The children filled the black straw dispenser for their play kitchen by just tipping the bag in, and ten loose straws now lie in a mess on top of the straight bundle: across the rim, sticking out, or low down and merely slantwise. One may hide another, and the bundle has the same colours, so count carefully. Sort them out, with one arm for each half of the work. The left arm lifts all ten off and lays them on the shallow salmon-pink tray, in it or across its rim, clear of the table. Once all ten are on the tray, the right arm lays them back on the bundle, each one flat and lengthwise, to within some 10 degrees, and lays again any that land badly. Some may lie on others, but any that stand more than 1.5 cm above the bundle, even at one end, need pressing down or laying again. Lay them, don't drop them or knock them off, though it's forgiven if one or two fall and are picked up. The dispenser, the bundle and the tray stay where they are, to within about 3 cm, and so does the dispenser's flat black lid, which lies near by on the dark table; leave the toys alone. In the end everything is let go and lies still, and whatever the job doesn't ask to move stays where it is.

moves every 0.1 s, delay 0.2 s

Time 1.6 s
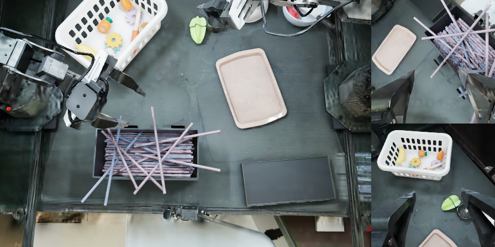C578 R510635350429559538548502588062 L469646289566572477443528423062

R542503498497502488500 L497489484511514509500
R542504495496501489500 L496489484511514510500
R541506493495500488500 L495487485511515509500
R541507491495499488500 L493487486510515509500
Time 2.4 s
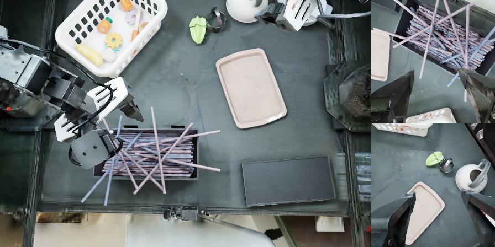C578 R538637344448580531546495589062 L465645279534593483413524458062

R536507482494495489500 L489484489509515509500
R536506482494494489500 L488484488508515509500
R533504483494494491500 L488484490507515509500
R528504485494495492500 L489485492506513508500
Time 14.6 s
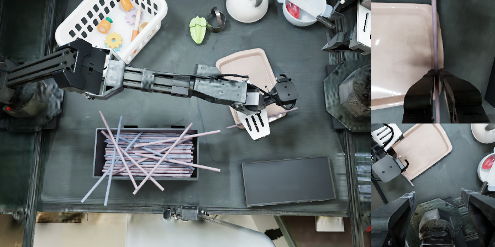C578 R567639328466593510529500596062 L542700295536593496528485405007

L496489501
L491476500
L487462501
L491464500
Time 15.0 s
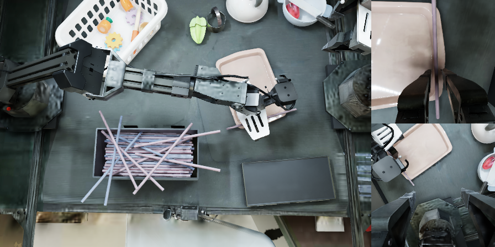C578 R567639328466593510529500596062 L541701296535594497528486405013

L495476500
L497489501
L498491501
L499490501
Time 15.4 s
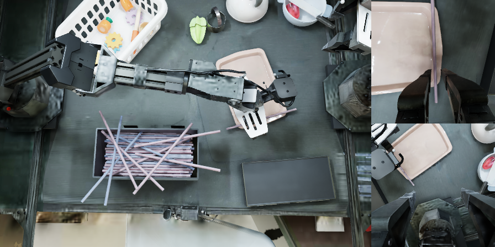C578 R567639328466593510529500596062 L539694296535594497528486405013

L500491501
L500495500
L500497500
hold
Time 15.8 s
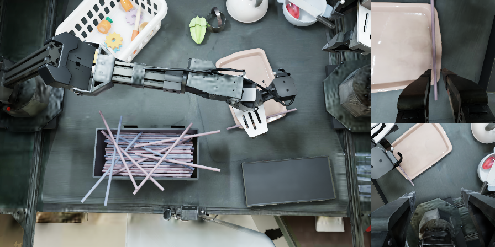C578 R567639328466594510529500596062 L539692296536593497528486405013

hold
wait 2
L497487499499492501500
L494473498498485502500
L492459495498481502500
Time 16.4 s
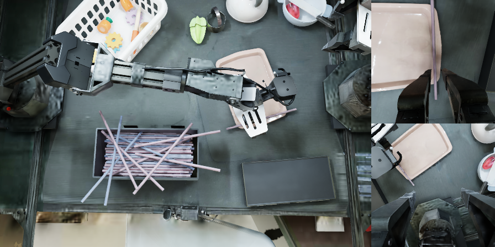C578 R567639328466594510529500596062 L538691296535594498532486406013

L490453493498480501500
L486454490498480501509
L483456491498480502509
L479459489498480502505
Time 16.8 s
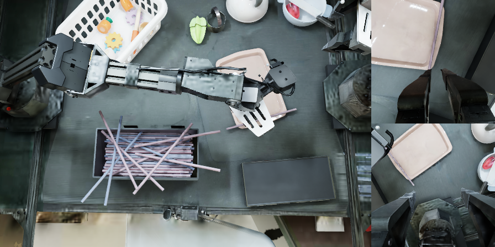C578 R567639328466594510529500596062 L534678294531595503555485418016

L476462489498480502500
L473466486498481502500
L470469486499481502500
L467476485499480503500
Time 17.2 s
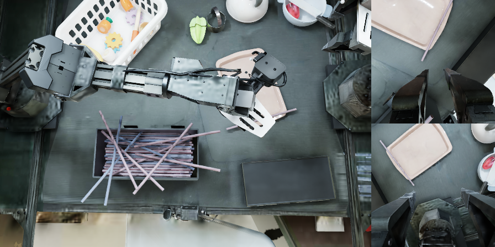C578 R567639328466594510529500596062 L526665290527596508575484436021

L465483484499481504500
L475493489499488504500
L475496489499488503500
L469497488499484504500
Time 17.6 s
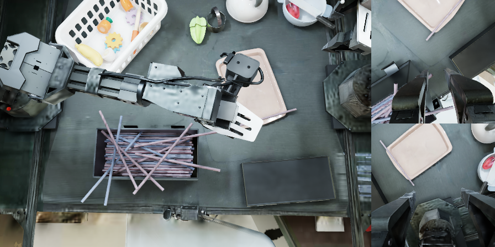C578 R567639328466594510529500596062 L515656283523597511588485455021

L476499491500488503500
L473500487500488504500
L469502486499484505500
L475503491500488504500
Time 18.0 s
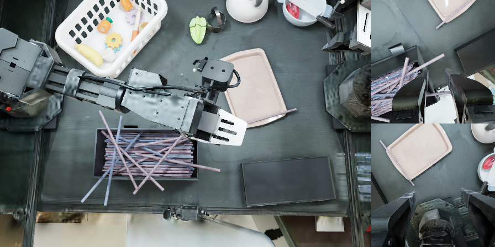C578 R567639328466594510529500596062 L507654280518598512595486472021

L473504488499488504500
L468506486499484505500
L475506489499488504500
L472507486499489504500
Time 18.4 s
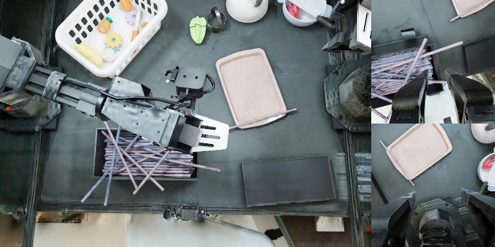C578 R567639328466594510529500596062 L497653276513598513599488492021

L468508486499485505500
L476508489500488504500
L473509486500488505500
L468511485499484506500
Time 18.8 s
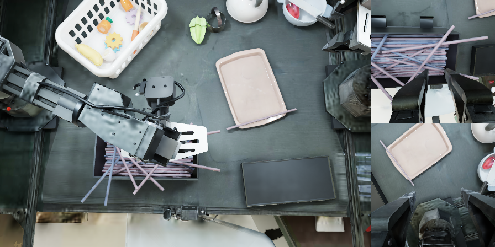C578 R567639328466594510529500596062 L487653270509599512599490508021

L474510488499488505500
L474510488500489505500
L475510489500488505500
L475511489500488505500
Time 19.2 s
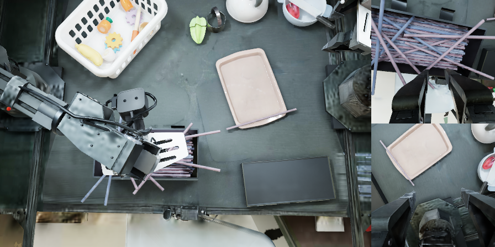C578 R567639328466594510529500596062 L478653266505599511597493525021

L482510492500493505500
L485510494500494504500
L487510495501494504500
L487510494501494504500
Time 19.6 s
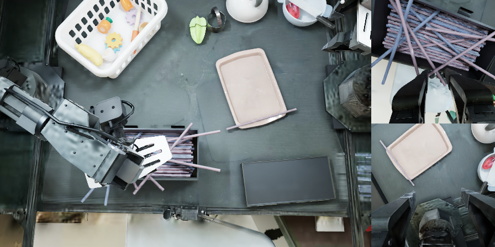C578 R567639328466594510529500596062 L472654263501600510593495536021

L488510493501495504500
L489510495501496504500
L491510496501496504500
L491510496501496504500
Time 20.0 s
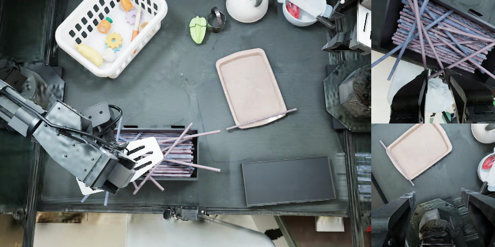C578 R567639328466594510529500596062 L468654261500600509590496543021

L491510496501496504500
L493509497501497503500
L496508498501499503500
L497509499501500503500
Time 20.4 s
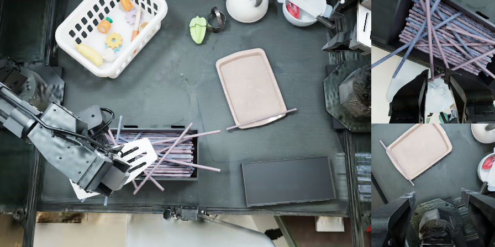C578 R567639328466594510529500596062 L465654260499600508588497547021

L499510500501500503500
L498509499502500503500
L498510500502500504500
L499509500502500503500
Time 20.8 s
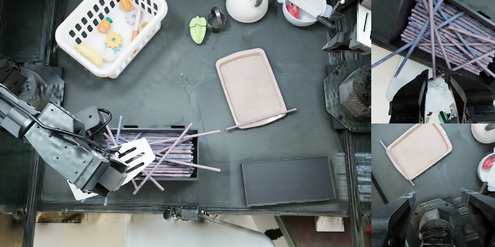C578 R567639328466594510529500596062 L465654260499600508588498547021

L500508499
L500505499
L500503500
hold
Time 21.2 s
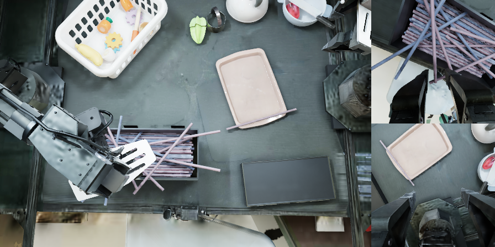C578 R567639328466594510529500596062 L465656260496600509588499547021

hold
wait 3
L500512500
L500523500
L499520500
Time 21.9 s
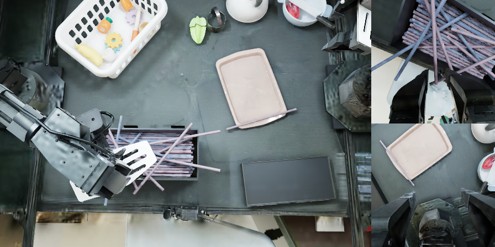C578 R567639328466594510529500596062 L465658260496599510588499547021

L500515501
L499513501
L499509501
L500504501
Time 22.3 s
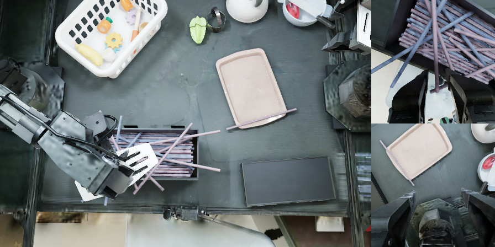C578 R567639328466594510529500596062 L465664259496600509588499547021

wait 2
L499500501
hold
L499500501500500500480
L500499500500500500480
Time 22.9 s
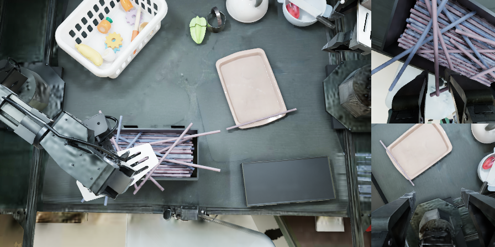C578 R567639328466594510529500596062 L465664260496599509588499547021

L500493500500500500492
L500487500
L501479499
L502473499
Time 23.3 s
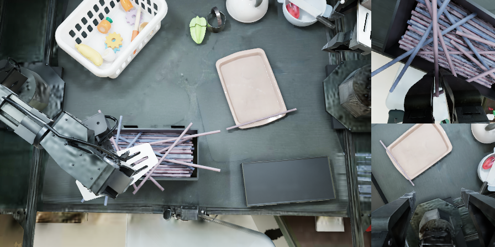C578 R567639328466594510529500596062 L464664260495599510588500547003

L502479499
L502488499
L502493499
L502493499
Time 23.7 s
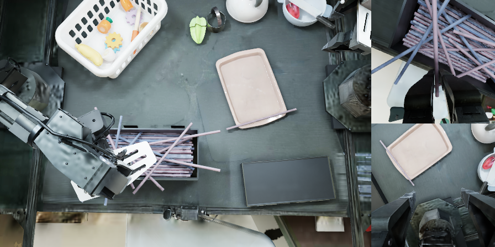C578 R567639328466594510529500596062 L464659260494599511588500547003

L502493499
L502494499
L502496499
L501497500
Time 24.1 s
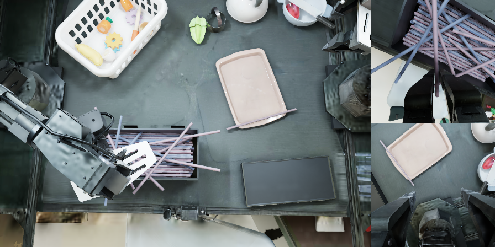C578 R567639328466594510529500596062 L464658260495599510588500547003

L500497500
L500498500
L500498500
hold
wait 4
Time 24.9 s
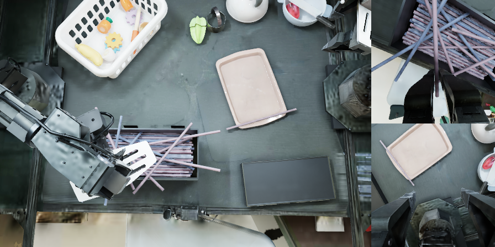C578 R567639328466594510529500596062 L464657260496599510588499547003

L513499507500508500498
L526497515500516499498
L525500517501511500498
L529503520502510500498
L533504520503513500498
L530503519502512500498
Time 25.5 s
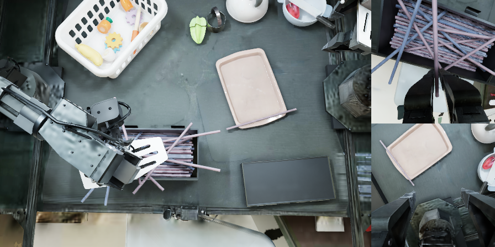C578 R567639328466594510529500596062 L472654263499600509595498530003

L532504522502512500498
L534503522502515500498
L531504520502513500498
L532504523502512500498
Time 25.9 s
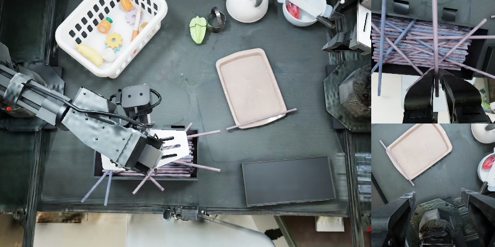C578 R567639328466594510529500596062 L482653269503600509599496511003

L535503523502514500498
L531504521502512500498
L532505523502512500498
L534504523502515500498
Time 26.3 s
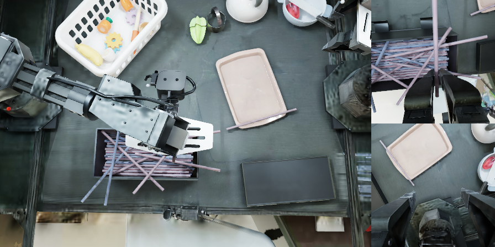C578 R567639328466594510529500596062 L493652276506599509600495492003

L530505522502513500498
L531506524502512498498
L534507524501514497498
L530507522501512497498
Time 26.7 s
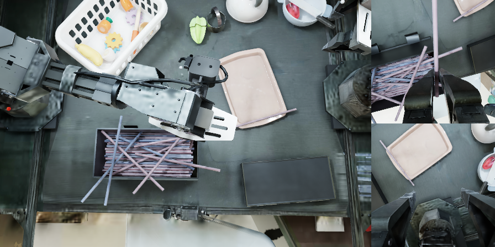C578 R567639328466594510529500596062 L503652282509599509596494473003

L530510524501512496498
L533513523501515494498
L528512519500512495498
L526519519501512496498
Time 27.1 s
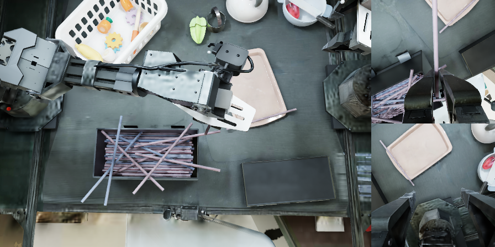C578 R567639328466594510529500596062 L513654289516598508588489455003

L527525519502514497498
L523526517502512498498
L519531515502513500498
L517535513502515501498
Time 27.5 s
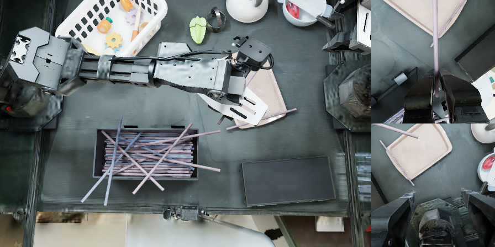C578 R567639328466594510529500596062 L521661294521598506579487440003

L513535510502513503498
L510539509502513504498
L510541507501515504498
L509536507501512503498
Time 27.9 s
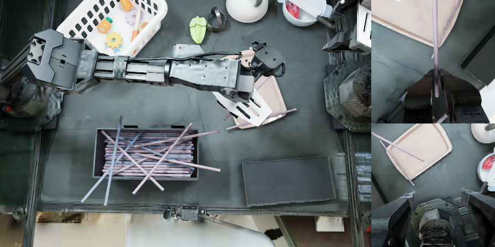C578 R567639328466594510529500596062 L525671296519598504566490426003

L507539506501513502498
L508542505501515501498
L506540505501513501498
L506540506501513500498
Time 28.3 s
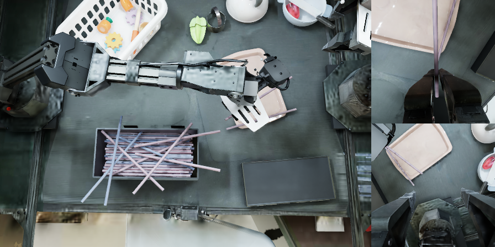C578 R567639328466594510529500596062 L528683296518598501550492414003

L507543505501516500498
L505535505500513500498
L504530505500508500498
L504528505500505500498
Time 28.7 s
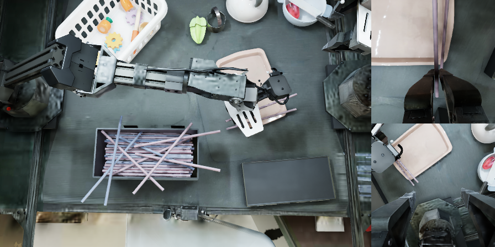C578 R567639328466594510529500596062 L530695296519598498533492406003

L502521504500503500498
L500514504
L499509505
L499508505
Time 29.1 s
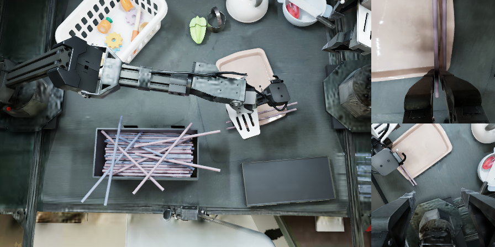C578 R567639328466594510529500596062 L531700296520598497528492404003

L499506505500499501514
L499505505500499501510
L498499504500500501506
L498491503
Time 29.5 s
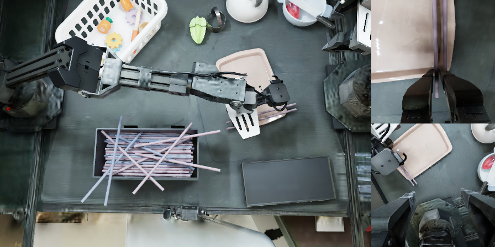C578 R567639328466594510529500596062 L531701297519598497528492404013

L495478501
L494464500
L497466500
L501472500500500497500
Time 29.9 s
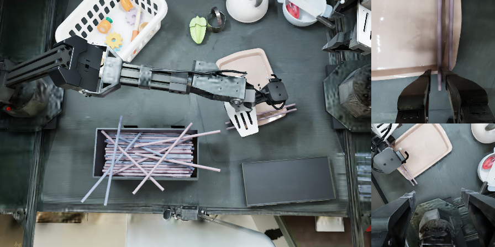C578 R567639328466594510529500596062 L529699298516599498528493404013

L503480499500500497500
L504482499500500496500
L505482499500500496500
L505482499500500496500
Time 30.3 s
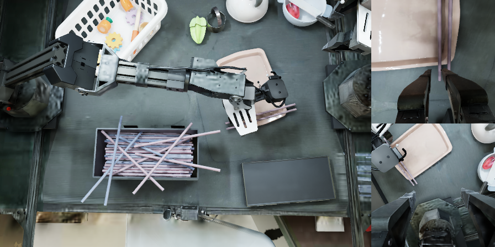C578 R567639328466594510529500596062 L528697298515599498528493404013

L503486499
L502491499
L501495499
hold
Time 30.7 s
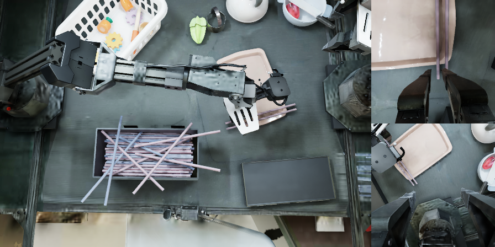C578 R567639328466594510529500596062 L529692298518598498528493404013

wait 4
L500485499501495500500
L499471499501491500500
L494456497501489499500
L491448493502489498500
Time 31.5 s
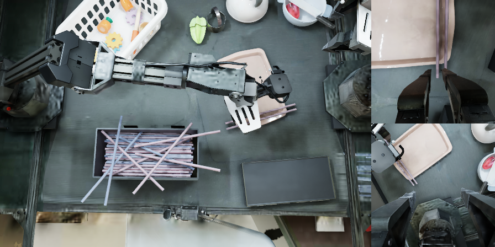C578 R567639328466594510529500596062 L529687299519598499533493406013

L484443487502489498509
L478445483502489499509
L469452476502489501505
L462459473502489503500
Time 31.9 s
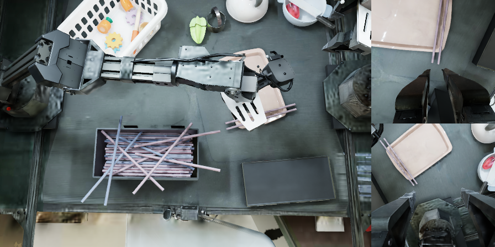C578 R567639328466594510529500596062 L525668296521598504547494412021

L461474472502490503500
L461489474502492503500
L464497477503492503500
L464502477503492502500
